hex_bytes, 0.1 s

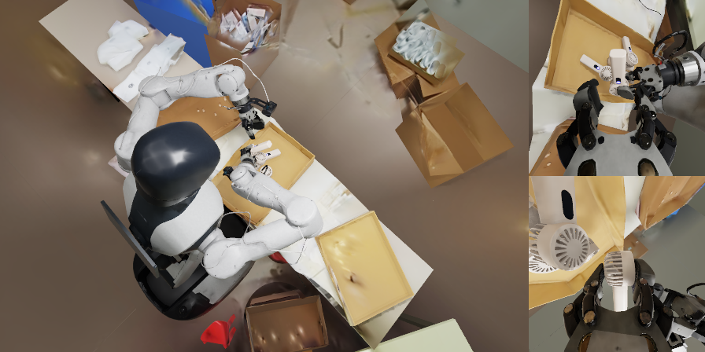R -64 1276 504, 5 66 75, -52 -62 58, 48. L -35 1176 552, 37 75 -55, -37 -42 -83, 59. Camera 1423, 0 96 29, 100 0 0

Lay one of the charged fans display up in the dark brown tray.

80B7FE8047EE7F97CFC0780F7FF817800800800835
